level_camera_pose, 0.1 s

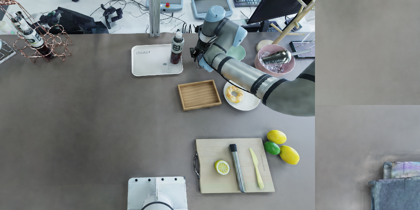R 253 792 604, 0 100 -1, 100 0 3, 40. L -846 582 271, -11 99 -1, 99 11 1, 88. Camera 810, 0 93 36, 100 0 0
R563698401500600499600500503040 L289646318489599499599511501088

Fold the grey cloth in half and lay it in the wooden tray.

R563699401501600499600499503040
